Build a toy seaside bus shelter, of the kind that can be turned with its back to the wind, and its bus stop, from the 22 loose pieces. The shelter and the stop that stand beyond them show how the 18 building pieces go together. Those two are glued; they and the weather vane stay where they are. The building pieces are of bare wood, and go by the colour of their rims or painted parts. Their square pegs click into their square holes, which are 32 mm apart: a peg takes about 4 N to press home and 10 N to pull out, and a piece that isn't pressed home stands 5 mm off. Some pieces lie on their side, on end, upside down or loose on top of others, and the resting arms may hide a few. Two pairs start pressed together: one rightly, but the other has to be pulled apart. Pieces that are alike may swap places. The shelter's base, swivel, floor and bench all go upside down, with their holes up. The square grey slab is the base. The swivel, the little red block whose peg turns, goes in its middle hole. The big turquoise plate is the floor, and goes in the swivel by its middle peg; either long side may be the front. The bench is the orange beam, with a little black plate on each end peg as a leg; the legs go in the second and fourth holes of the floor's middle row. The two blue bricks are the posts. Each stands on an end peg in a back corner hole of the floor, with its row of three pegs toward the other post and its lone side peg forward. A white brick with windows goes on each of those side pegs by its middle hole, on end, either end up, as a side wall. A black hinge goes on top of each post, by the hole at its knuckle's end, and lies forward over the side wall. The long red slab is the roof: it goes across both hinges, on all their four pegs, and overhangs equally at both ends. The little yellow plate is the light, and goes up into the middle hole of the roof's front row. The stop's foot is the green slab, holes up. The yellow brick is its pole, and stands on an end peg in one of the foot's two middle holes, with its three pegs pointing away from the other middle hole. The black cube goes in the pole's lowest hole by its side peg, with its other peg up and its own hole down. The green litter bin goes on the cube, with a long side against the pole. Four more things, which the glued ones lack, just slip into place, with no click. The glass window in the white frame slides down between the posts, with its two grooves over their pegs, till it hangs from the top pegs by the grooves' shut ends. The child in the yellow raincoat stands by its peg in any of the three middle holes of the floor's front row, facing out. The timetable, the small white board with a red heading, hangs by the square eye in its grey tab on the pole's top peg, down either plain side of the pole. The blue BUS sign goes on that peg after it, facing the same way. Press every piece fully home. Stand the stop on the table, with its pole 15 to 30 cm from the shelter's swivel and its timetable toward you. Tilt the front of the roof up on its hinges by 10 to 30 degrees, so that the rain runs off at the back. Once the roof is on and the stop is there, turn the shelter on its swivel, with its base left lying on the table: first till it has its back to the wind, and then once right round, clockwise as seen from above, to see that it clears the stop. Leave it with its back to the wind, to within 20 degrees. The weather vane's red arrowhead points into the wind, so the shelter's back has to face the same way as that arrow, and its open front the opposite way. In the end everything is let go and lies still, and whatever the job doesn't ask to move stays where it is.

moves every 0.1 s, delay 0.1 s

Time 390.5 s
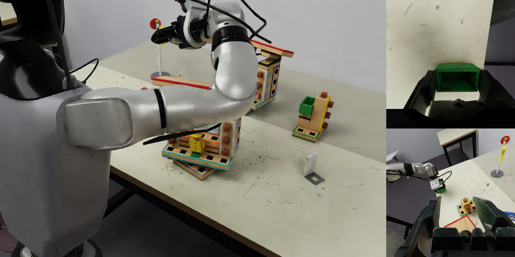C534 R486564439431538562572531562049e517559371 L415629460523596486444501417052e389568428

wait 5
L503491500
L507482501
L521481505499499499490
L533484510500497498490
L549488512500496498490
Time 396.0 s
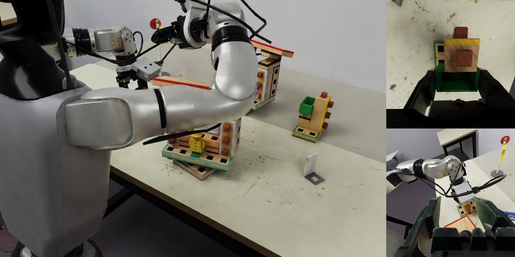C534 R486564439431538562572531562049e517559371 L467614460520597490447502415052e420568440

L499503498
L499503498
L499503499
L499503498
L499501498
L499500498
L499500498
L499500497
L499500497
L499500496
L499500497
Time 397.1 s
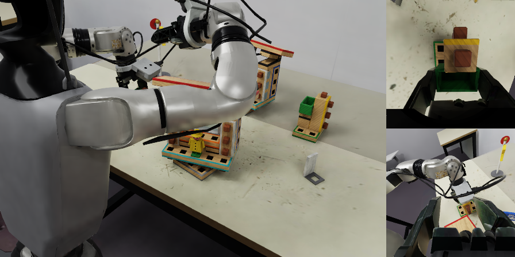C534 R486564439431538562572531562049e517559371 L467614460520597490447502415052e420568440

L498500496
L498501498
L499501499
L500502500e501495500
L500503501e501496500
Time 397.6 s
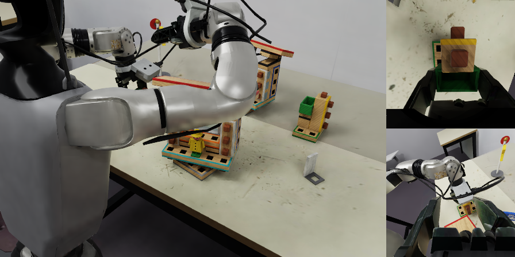C534 R486564439431538562572531562049e517559371 L467614459520597490447502415052e419568440

L499503500
L500503500
L500503500
L499503500
L500503500
L500502500
L499503500
L500503500
L500503500
L499503500
L500503500
L500502500
L499503500
L499501500
L500500500
hold
L500500501
L501500501
hold
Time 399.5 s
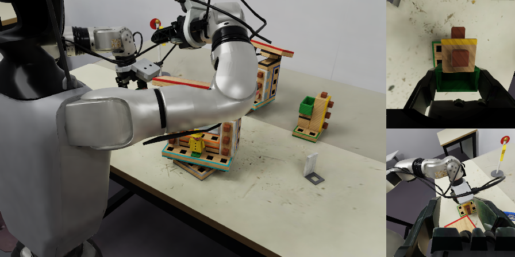C534 R486564439431538562572531562049e517559371 L467615459520597489447501416052e420567440

L502500501
hold
hold
L500499501
L499500501
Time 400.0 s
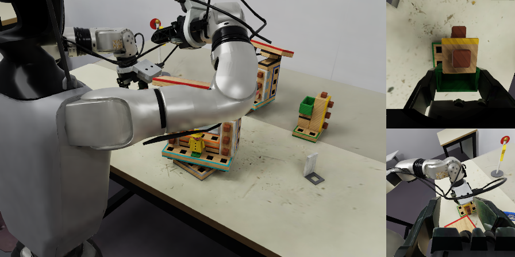C534 R486564439431538562572531562049e517559371 L467615459519597489446501416052e420567440

L499501501
L499501501
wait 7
L499502500
L499505499501500501490
L499507499
L499509498
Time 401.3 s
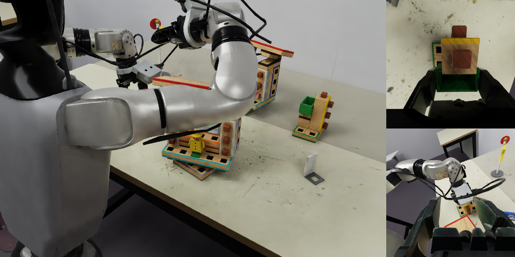C534 R486564439431538562572531562049e517559371 L467616459520597489446502416052e420568440

L499508498
L499507498
L499506498
L499506498
L499506498
L499506498
L499505498
L499505498
L499505498
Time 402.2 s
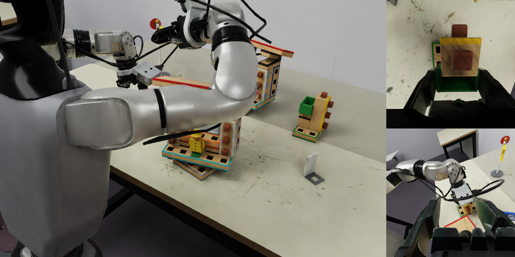C534 R486564439431538562572531562049e517559371 L467617459520597490447502415052e420568440

L499504499
L499504498
L499504498
L499504498
L499504499
L499504499
L499504499
L499504498
L499503498
L499504498
L500502499
L501500500500500500490
L500500500500500500514
L500500499500501500513
L500500499500500500511
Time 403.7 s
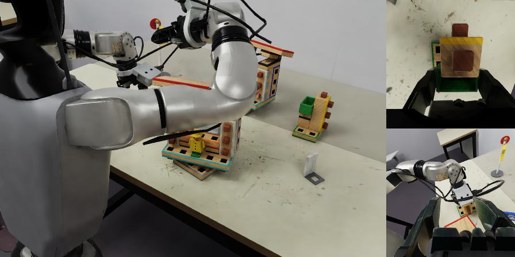C534 R486564439431538562572531562050e517559371 L467618459520598490447502415058e420568440

L503497500
L503496501
L503496501
L502496501
R512495500497505498500 L499485503
R524490499495510496500 L496475505
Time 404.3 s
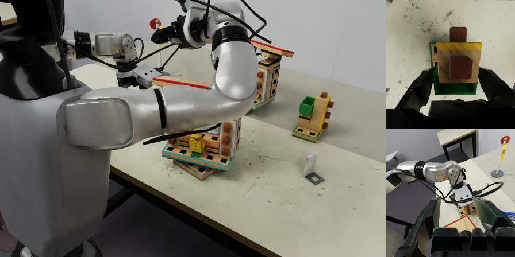C534 R486564439431538562572531562050e517559371 L467617458519598490447502415064e420568440

R545490499493521492500 L497469509501499496500
R560495500491529490500 L499469511501498493500
R571501498492531489500 L504473522505495485500
R575507496493531489500 L509476531507492478500
R578513494494528490500 L509480530508493478500
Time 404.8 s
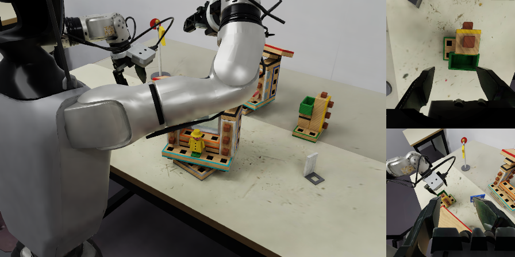C534 R508559439461550577592524531050e517551367 L466606465530595496452512413064e416564440

R576515493495525490500 L507482524507494482500
R576519490497523491500 L505488513504497489500
R575523487499522491500 L504494505501499494500
R571529482500522492491 L501498501
R567535479500523492491
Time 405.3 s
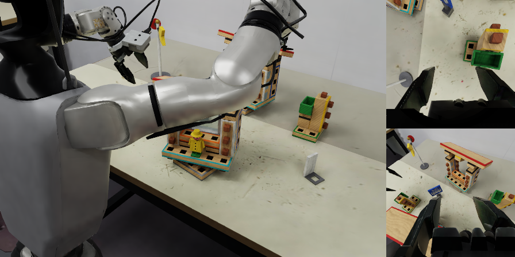C534 R540566434498556583599513494048e518552364 L468600473547588506461527412064e413564440

R558539475501525492488
R550541472502526492492
R535543469503527492490
R523543469505528491493e498540466
R509543468506529492493e493542465
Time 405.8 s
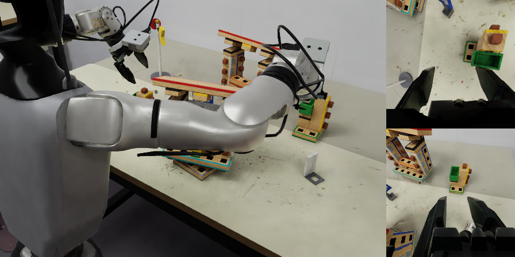C534 R564591419537558573589501454031e519564354 L468600473548587505461527412064e413564440

R503537469507530491500
R496531473507528491500
R492532474506525493500
R491527480505520495500
R492523484505516496500
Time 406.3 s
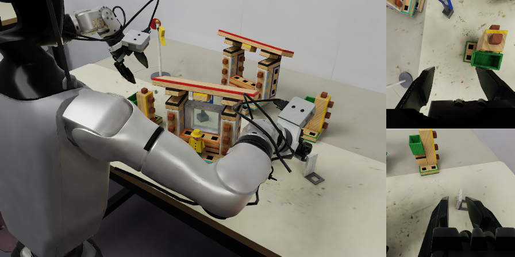C534 R563613405568552552561498421026e514581342 L468600473548587505461527412064e413564440

R503516495503509496500
R511513503500503497500
R512508504
R505505500
R500503498
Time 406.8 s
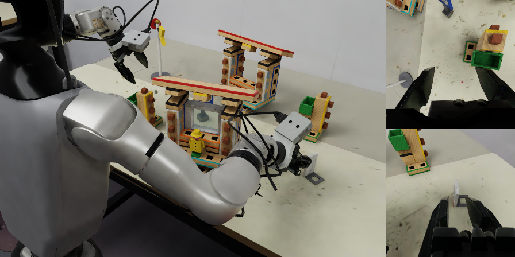C534 R565619404575548545552499414026e512587344 L468600473548587505461527412064e413564440

R498501500
R498501500
R499501499
R499501500
hold
hold
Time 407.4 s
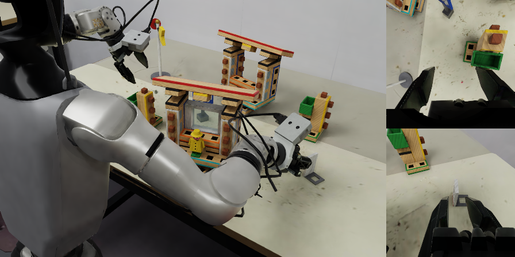C534 R565620404575548545552498415026e512588344 L468600473548587505461527412064e413564440

hold
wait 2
R506505504
R512509508
R517512510
R518512510
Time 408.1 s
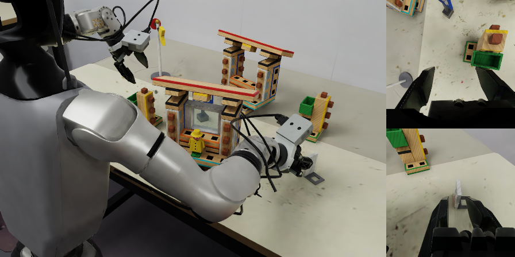C534 R567622406575548546553498415026e512588347 L468600473548587505461527412064e413564440

R515511507
R512508504
R507504502
R503501502
R500499502500500500474
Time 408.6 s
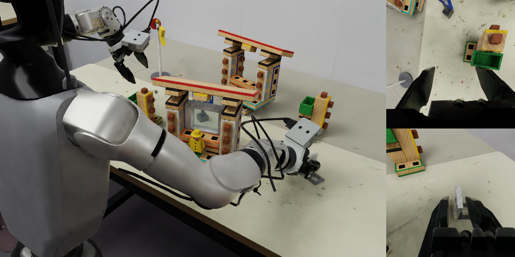C534 R572625408576548544552497415026e512589354 L468600473548587505461527412064e413564440

R499499503501500500474
R499499504501500500489
R499499504501499500495
R500499502500499500495
R500499501500500500495
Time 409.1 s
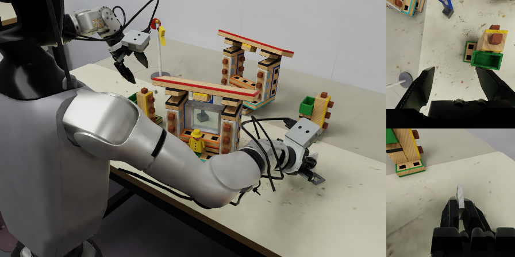C534 R572625408575548545552498415006e512589354 L468600473548587505461527412064e413564440

hold
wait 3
R500487500503498500495 L507489496501503493500
R499474499506496500495 L513477492502506485500
R492456500517488502495 L520457484504510475500
R484445502527482503495 L524443479505513469500
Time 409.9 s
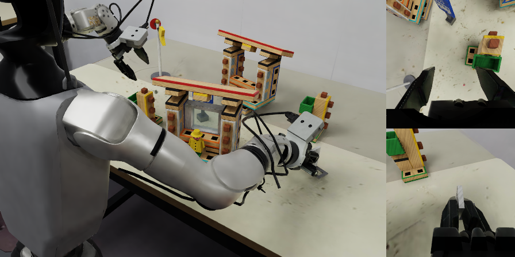C534 R572619408574545550556501417006e513587350 L469596472557582505462532413064e410564439

R475433507537476504495 L522432474507514466487
R469426511543473504495 L519428471508515465487
R468421512542474501495 L513428469509514467486
R468420512539477499495 L509430467508514470492
R468424515532481497495 L506441469507511475500
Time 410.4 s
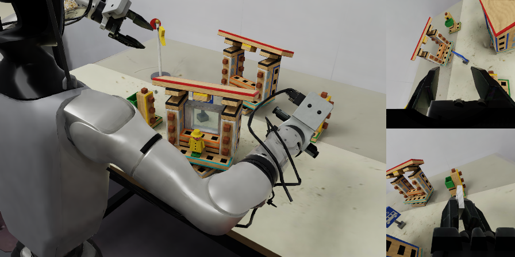C534 R560594411547512587578540452006e511583336 L475568462589546498469558424047e402562437

R467429517526484496495 L505450471506510479500
R464436522518488494495 L509469479504507486500
R461441526513490493495e505502515 L515482485503505491500
R456451528508492494495e506502519 L512493493501502496500
R452459529505492495495 L505498498
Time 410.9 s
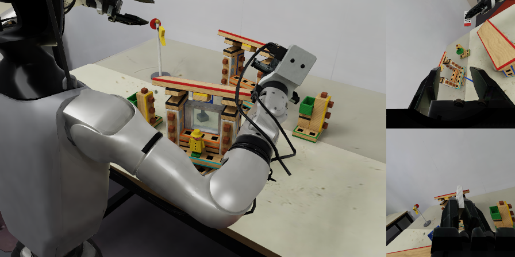C534 R546567420527481594588545483006e512583338 L478552453597523490477569432045e400561436

R446468528504491498495 L501502501
R443475529503490501495 L501502500
R439481527504488505495 L500502501
R438484525506487507495
R438490523507486508495 Le502505501
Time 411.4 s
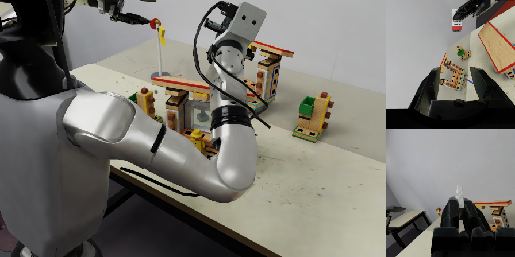C534 R519549435510471595590543504006e515584352 L480552452597522490477570432045e401562436

R440490521507487508495 Le502505501
R447493517506490507495
R454495515505492507495
R466499512504495505495
R474500509502497504495
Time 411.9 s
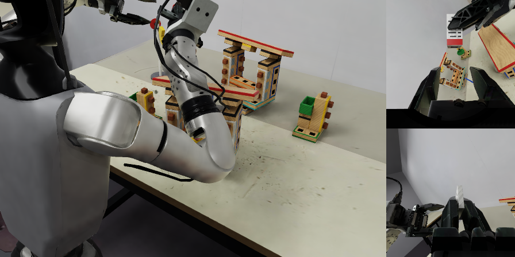C534 R495545444497462592582552524006e510589368 L480552453597522490477570432045e401562436

R487502505
R494501503
hold
hold
hold
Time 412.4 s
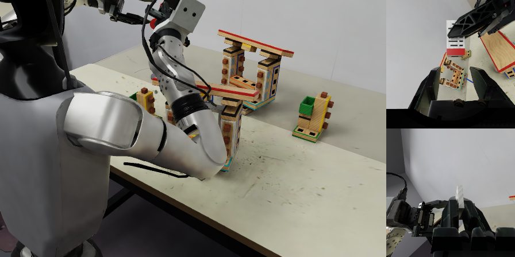C534 R490545446496461592580554526006e507590372 L480552453597522490477570432045e401563436

hold
hold
hold
hold
L509503499
L518505498500501499500
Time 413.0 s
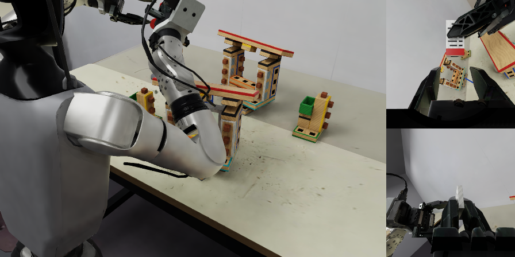C534 R490545446496461592580554526006e507590372 L480552453597522490477570432045e401563436

L524506498
L525506500
L520505501
L514505502
L507502502
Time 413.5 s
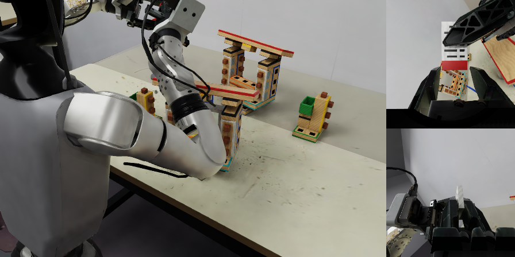C534 R490545446496461592580554526006e507590372 L489555451597522488476570432045e409565439

L503500501
L501498501500500500460
L501498500500500500460
L501499499500501500470
L501499499501500500471
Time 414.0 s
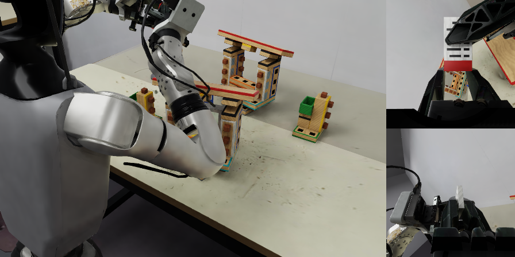C534 R489545446496461592580554526006e507590372 L490555452597522489477569432030e410565439

L501499499501501500471
hold
hold
hold
hold
